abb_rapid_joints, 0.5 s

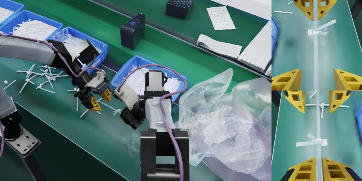R joints 37 94 65 -35 -33 -46, 248 -11 119, -3 66 -75, 100 3 -2, 4. L joints -22 85 49 -30 45 57, 244 84 106, 0 -76 -65, -100 -1 1, 40. Camera -191 -387 932, 51 39 -77, 60 -80 0
T_ROB_R: MoveAbsJ [36.8,94.3,65.3,-34.7,-33.0,-46.2], vmax, fine, tool0;
T_ROB_R: g_MoveTo 3.8;
T_ROB_L: MoveAbsJ [-22.0,85.4,49.4,-29.8,45.1,56.9], vmax, fine, tool0;
T_ROB_L: g_MoveTo 39.8;

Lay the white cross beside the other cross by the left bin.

T_ROB_R: g_MoveTo 0.0;
T_ROB_L: MoveAbsJ [-22.0,85.1,49.7,-29.5,43.4,57.2], vmax, fine, tool0;
T_ROB_L: g_MoveTo 40.5;
